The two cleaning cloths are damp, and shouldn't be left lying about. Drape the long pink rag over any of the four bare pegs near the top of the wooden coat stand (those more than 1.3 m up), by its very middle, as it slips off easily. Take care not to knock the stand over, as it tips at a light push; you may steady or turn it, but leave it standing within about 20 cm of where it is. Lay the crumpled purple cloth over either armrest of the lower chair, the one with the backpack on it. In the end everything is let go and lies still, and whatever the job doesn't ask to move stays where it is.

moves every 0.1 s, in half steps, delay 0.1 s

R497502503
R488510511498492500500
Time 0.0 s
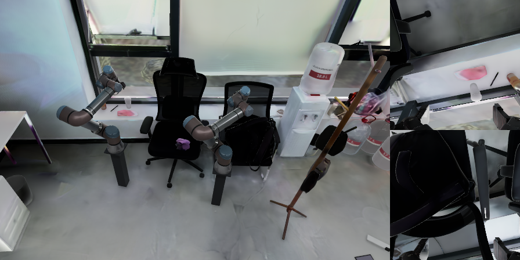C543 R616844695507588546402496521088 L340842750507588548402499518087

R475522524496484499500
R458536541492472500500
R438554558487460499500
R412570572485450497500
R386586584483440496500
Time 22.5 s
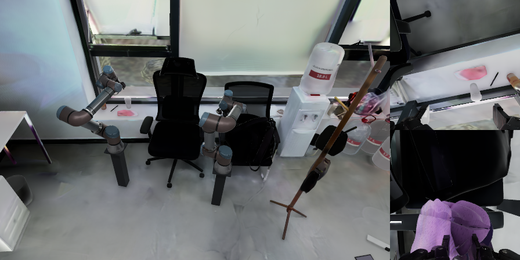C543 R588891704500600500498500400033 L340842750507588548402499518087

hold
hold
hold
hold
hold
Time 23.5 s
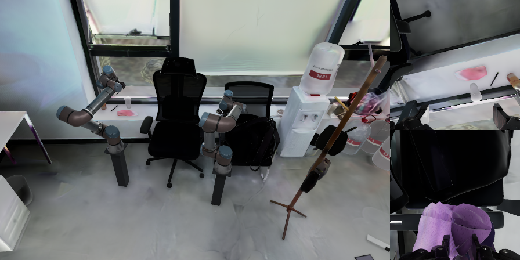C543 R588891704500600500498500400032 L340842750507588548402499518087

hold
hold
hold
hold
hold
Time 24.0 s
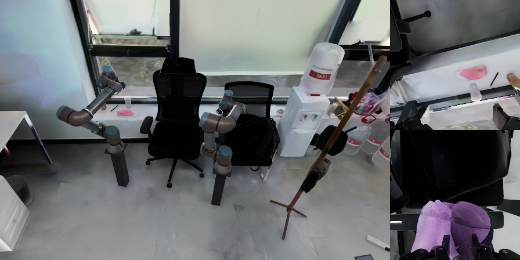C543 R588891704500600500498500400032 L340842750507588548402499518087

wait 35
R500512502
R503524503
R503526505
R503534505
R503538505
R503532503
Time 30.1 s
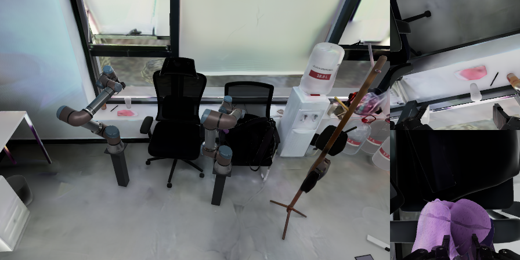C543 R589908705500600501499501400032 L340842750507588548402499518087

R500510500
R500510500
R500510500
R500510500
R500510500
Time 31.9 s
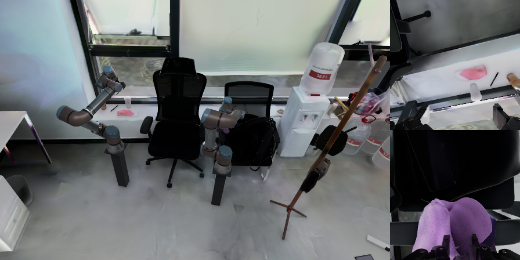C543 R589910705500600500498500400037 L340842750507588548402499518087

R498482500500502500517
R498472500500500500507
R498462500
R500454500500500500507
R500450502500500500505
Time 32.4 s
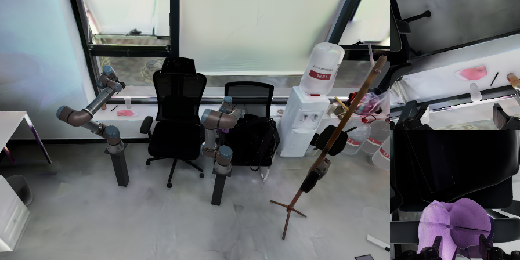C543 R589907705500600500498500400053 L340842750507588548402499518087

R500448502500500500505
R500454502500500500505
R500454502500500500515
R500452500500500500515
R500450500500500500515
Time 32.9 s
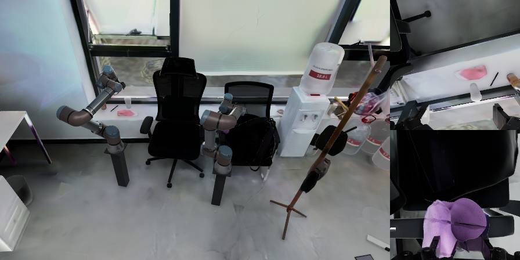C543 R589901705500600500498500400059 L340842750507588548402499518087

R500450500500500498514
R500450500500500498516
R500448500500500498515
R498448500500500500515
R498448500500500500514
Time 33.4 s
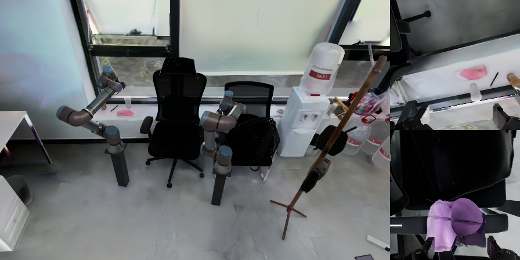C543 R589893705500600499498499400088 L340842750507588548402499518087

R498460500
R498472500
R500484500
R500490500
R500494502
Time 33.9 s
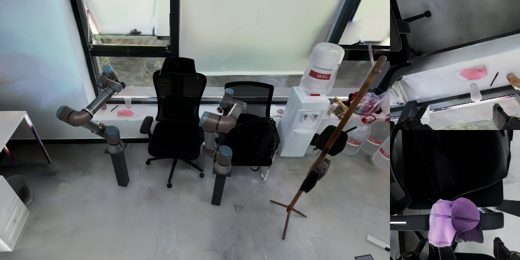C543 R589888705500600499498499400088 L340842750507588548402499518087

R500498502
hold
hold
hold
hold
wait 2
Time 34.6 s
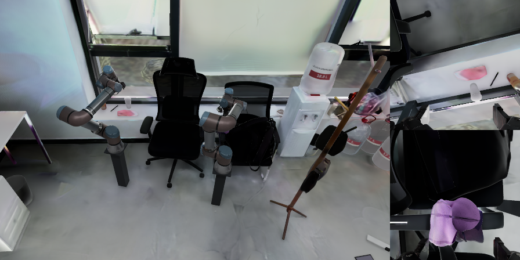C543 R589888706500600500498500400088 L340842750507588548402499518087

hold
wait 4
L501502504500498498500
L502504516501490496500
L504510536500478490500
L506518560500464484500
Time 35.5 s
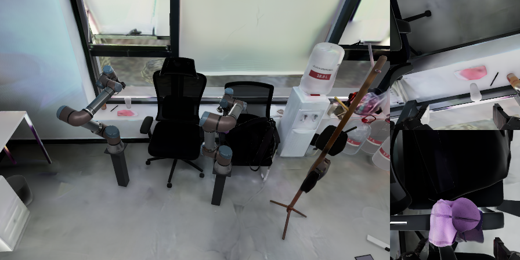C543 R589888706500600499498499400088 L340843751507587548401500516087

L506528585500450475500
L503540608501438469500
L497552628501426463500
L492564642502416458500
L483576652503410454500
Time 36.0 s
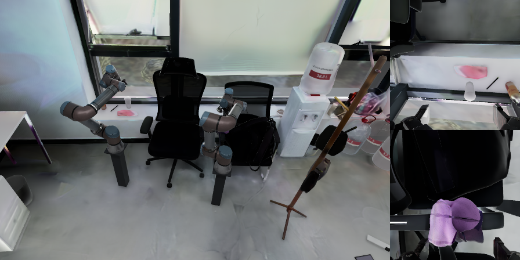C543 R589888705500600499498499400088 L341847764506586550401512490087

L473586656505404450500
L463596657504402448500
L454604651506402447500
L445610642506404447500
L439612632506408449500
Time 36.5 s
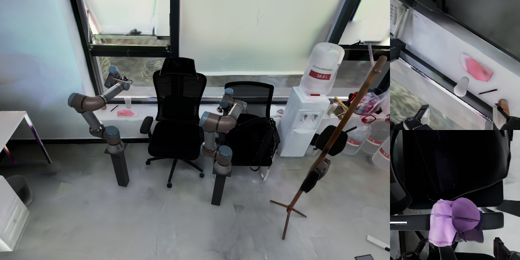C543 R589888706500600499498499400088 L336861789501584554427538443087

L437610618507414451500
L438604601506422455500
L442594584505432462500
L450578565505444468500
L462560546505460476500
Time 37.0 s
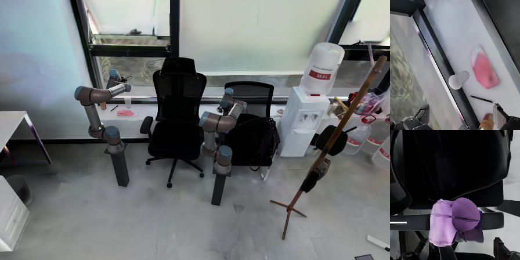C543 R589888706500600499498499400088 L327876805498582557467553422087

L476540528503474485500
L485524516502484491500
L494514508501492496500
L497508503
L498504500
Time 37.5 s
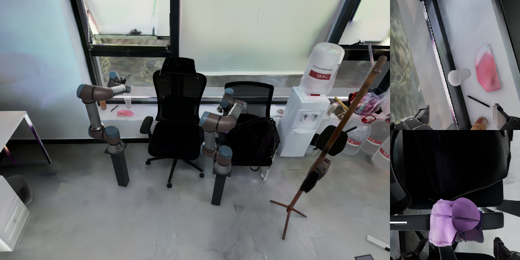C543 R589888706500600499498499400088 L324880809497582558479556420087

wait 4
L499502502
L500510508501494496500
L500520516502488491500
L501534529503480487500
L501550539504472481500
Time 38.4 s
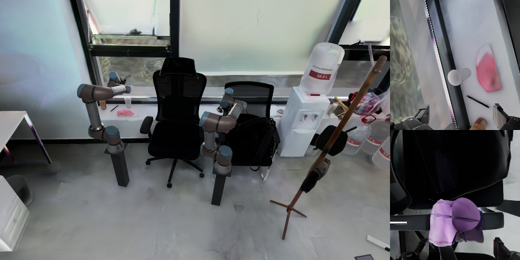C543 R589888706500600499498499400088 L324882810497581558483557419087

L501566547504464474500
L501582555507458468500
L500598560508450463500
L498612562508444457500
L496624563509440453500
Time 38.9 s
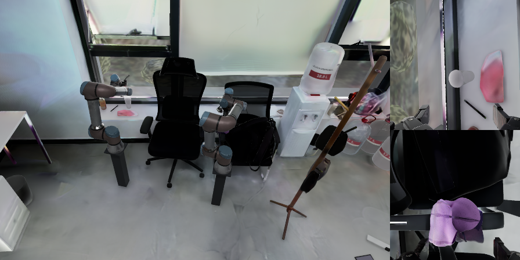C543 R589888706500600499498499400088 L324894818496580560509560420087

L494636561511436450500
L493644557512432446500
L490652552511430444500
L488658544513428441500
L487662534512428440500
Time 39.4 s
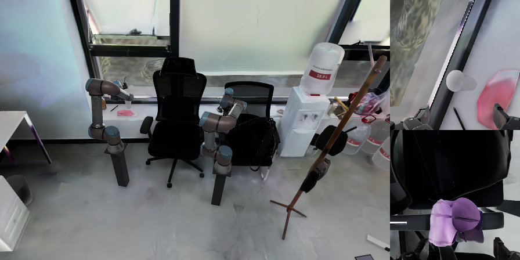C543 R589888706500600499498499400088 L323915827496578563551556434087

L485662524512428438500
L483662516512430438500
L483658506512432440500
L483652498510434440500
L481644490511438442500
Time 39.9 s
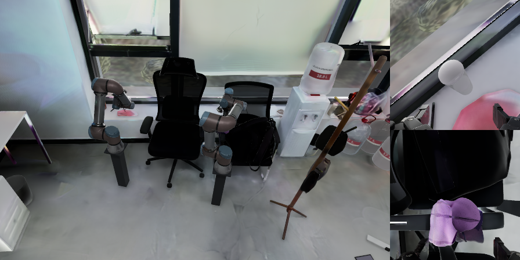C543 R589888706500600499498499400088 L320939830497574567585537463087

L482636484509442444500
L483624479508446449500
L484612477507452453500
L486596477507458459500
L489582478506464466500
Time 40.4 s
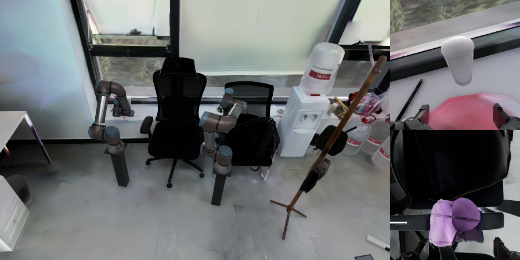C543 R589888706500600499498499400088 L318958827497572569599512491087

L491564480506472472500
L494546485504480481500
L496528491503486487500
L499516494503492493500
L500508498
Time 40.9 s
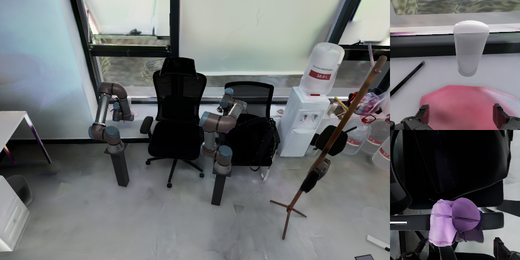C543 R589888706500600499498499400088 L317966825497571570600501503087

L500504500
hold
hold
hold
hold
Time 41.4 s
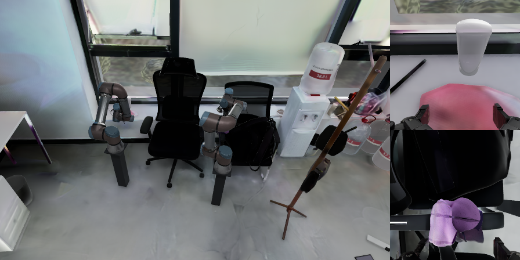C543 R589888706500600499498499400088 L316967825496571571600500505087

hold
L500508508500500500490
L500516516500500500490
L500516516500500500490
L501522522
L502526524498500500490
L501524520498500499491
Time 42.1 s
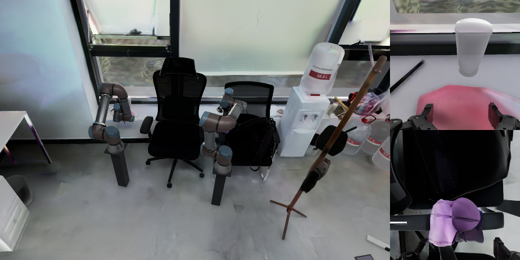C543 R589888706500600499498499400088 L317969827497570571600500505077

L499526523498500499481
L500526525500500498481
L499524521500500500490
L499524523500500500481
L501524520500500500490
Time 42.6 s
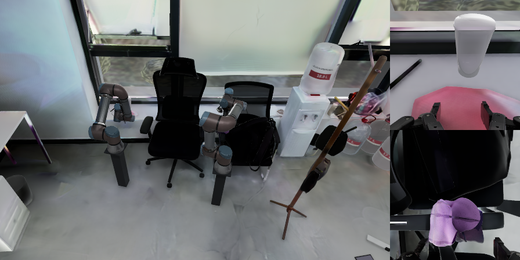C543 R589888706500600499498499400088 L317972831497571571600500505058

L499524521500500500491
L500520516500500500491
L499518515500500500490
L499518515500500500491
L499518515498500500491
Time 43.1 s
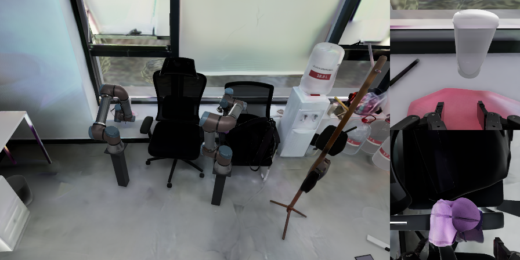C543 R589888706500600499498499400088 L317975834497570571600500505049

L499516515
L499514513
L498514511
L497514507
L499514504
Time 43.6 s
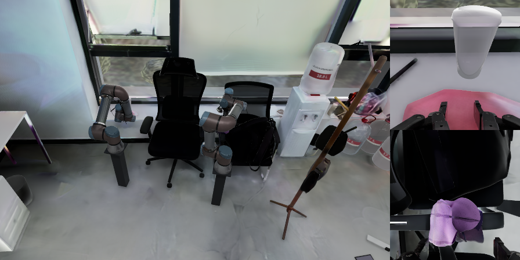C543 R589888706500600499498499400088 L317977836497571570600500505040

L499514504
L499514504
L499512502
L499510502
L498510500
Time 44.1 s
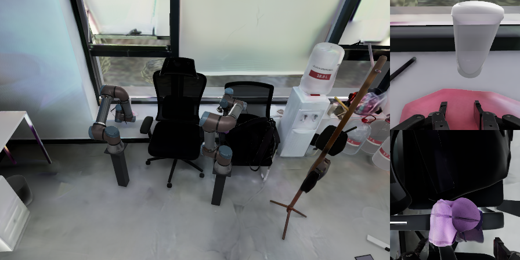C543 R589888706500600499498499400088 L317979836497571570600500505040

L498508500
L498508500
L498508500
L498508499
L498508499
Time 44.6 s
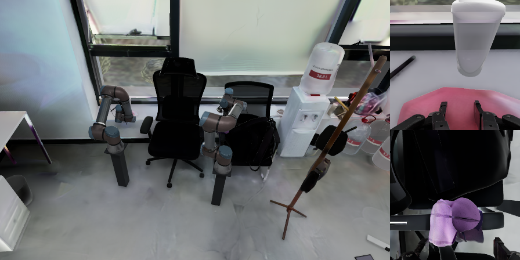C543 R589888706500600499498499400088 L317980837497571570600500505040

L498508499
L498508499
L500508500
L500508500
L500508500
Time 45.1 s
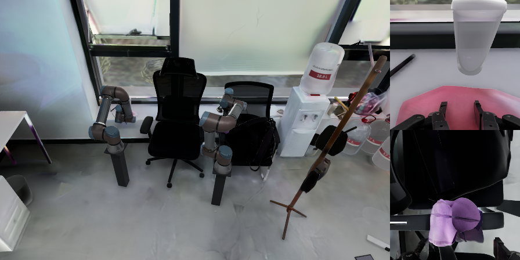C543 R589888706500600499498499400088 L317981837497571570600500505040

L500506498
L500504498
hold
hold
hold
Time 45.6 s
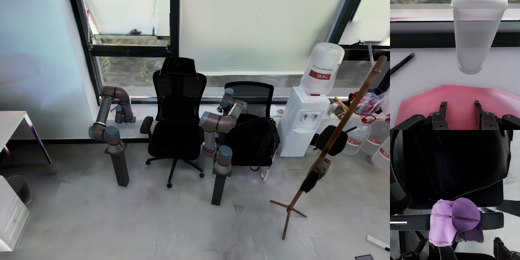C543 R589888706500600499498499400088 L317982836497571570600500505040

hold
hold
hold
hold
hold
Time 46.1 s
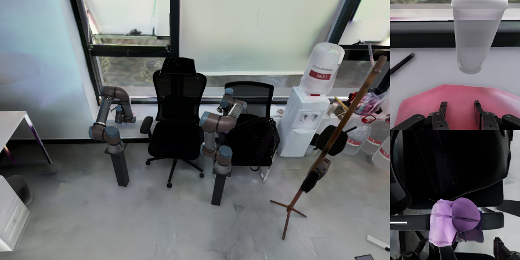C543 R589888706500600499498499400088 L317982836497571570600500505040

hold
hold
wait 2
L499500502500500500460
L499500502500500500460
L498500500500500500460
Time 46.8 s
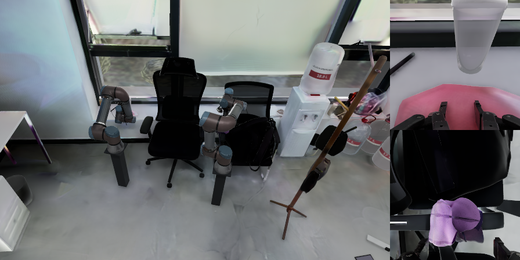C543 R589888706500600499498499400088 L317982836497571570600500505039

L500500500
L500500500500500500471
L500500500500500500472
L500500500500500500472
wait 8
L502492501
L505470503
L509436504498500499490
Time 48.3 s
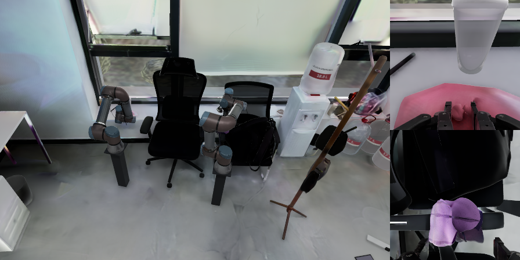C543 R589888706500600499498499400088 L317982836497571570600500505027

L515392503496500499490
L522350497493500497490
L525314486491500498490
L529284468489500498490
L528264446487500499490
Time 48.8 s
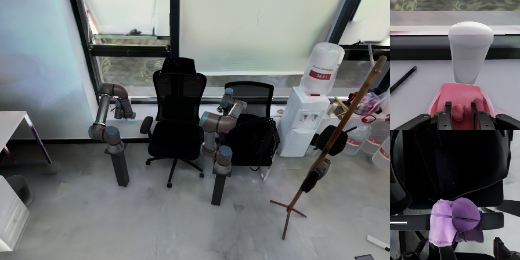C543 R589888706500600499498499400088 L320963836497574568600499505027

L526252420487500499490
L520308429489500498490
L517310408489500498490
L514316386489500498490
L510312360487500499490
